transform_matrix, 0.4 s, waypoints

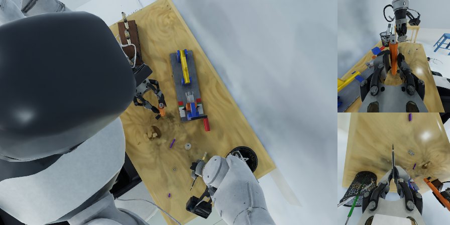R 250 -220 67, -15 15 -98, -57 79 21, 3. L 244 2 120, 26 -97 0, -97 -26 -1, 18. Camera 155 -197 1359, 8 14 -99, 86 -51 0
right matrix: -0.805 -0.574 -0.150 0.250 -0.592 0.791 0.154 -0.220 0.030 0.212 -0.977 0.067; gripper: 0.003
left matrix: -0.007 -0.966 0.257 0.244 -0.003 -0.257 -0.966 0.002 1.000 -0.007 -0.001 0.120; gripper: 0.018

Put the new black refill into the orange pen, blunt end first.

right matrix: -0.935 -0.239 -0.262 0.254 -0.332 0.848 0.412 -0.189 0.124 0.472 -0.873 0.099; gripper: 0.000
left matrix: -0.007 -0.966 0.257 0.244 -0.002 -0.257 -0.966 0.002 1.000 -0.007 0.000 0.120; gripper: 0.000
